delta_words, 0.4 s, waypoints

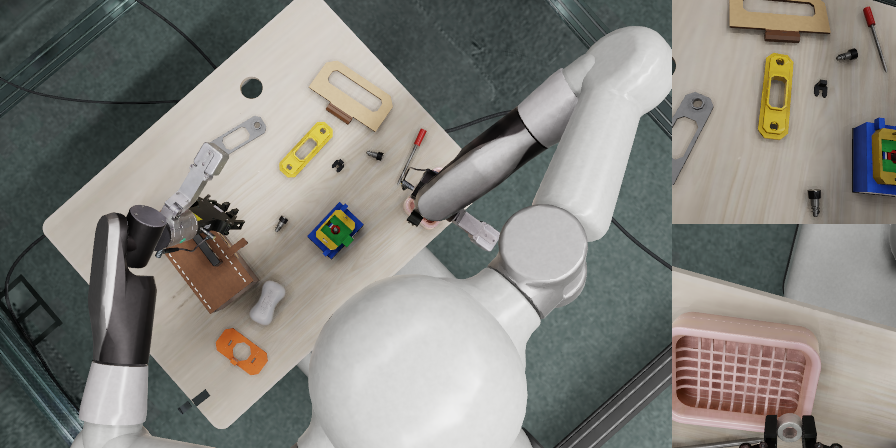R 174 1350 119, 1 100 0, -54 0 -84, 17. L -204 1231 102, 40 89 24, 79 -20 -58, 14. Camera 1421, 0 100 6, 100 0 0

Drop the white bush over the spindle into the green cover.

R left 142 up 65 near 35 ccw 24 close 17 L right 0 tipaway 0 close 1
